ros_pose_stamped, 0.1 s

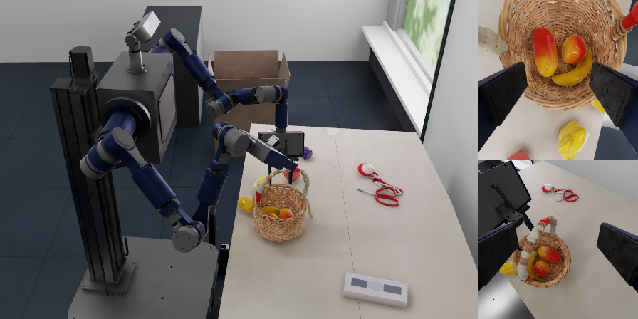R 488 -162 337, 55 54 -64, 70 -71 0, 83. L 480 -31 160, 4 -38 -92, -97 -23 5, 64. Camera 504 -1558 1290, -9 82 -56, 99 11 0
right_pose: {position: {x: 0.4878, y: -0.1624, z: 0.3371}, orientation: {x: -0.837, y: -0.345, z: -0.393, w: 0.161}}
right_gripper: {position: 0.0828}
left_pose: {position: {x: 0.4800, y: -0.0307, z: 0.1600}, orientation: {x: 0.772, y: -0.605, z: 0.134, w: 0.140}}
left_gripper: {position: 0.0638}

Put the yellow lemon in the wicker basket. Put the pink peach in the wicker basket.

right_pose: {position: {x: 0.4738, y: -0.1511, z: 0.3332}, orientation: {x: -0.823, y: -0.389, z: -0.384, w: 0.153}}
right_gripper: {position: 0.0830}
left_pose: {position: {x: 0.4733, y: -0.0064, z: 0.1584}, orientation: {x: 0.774, y: -0.605, z: 0.137, w: 0.126}}
left_gripper: {position: 0.0622}
